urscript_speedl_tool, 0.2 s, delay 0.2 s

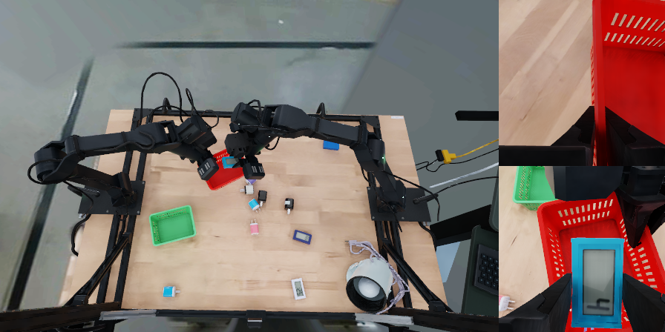R -21 826 367, -55 82 -17, -27 2 96, 32. L -92 891 400, 57 82 9, 46 -23 -86, 3. Camera 1046, 3 92 39, 100 -3 0

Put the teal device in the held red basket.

speedl(in_tool([-0.002, -0.001, 0.037, 0.00, 0.00, 0.00]), a=5) # right
rq_move(255) # right
speedl(in_tool([0.000, 0.000, 0.000, 0.00, 0.00, 0.00]), a=5) # left
rq_move(255) # left
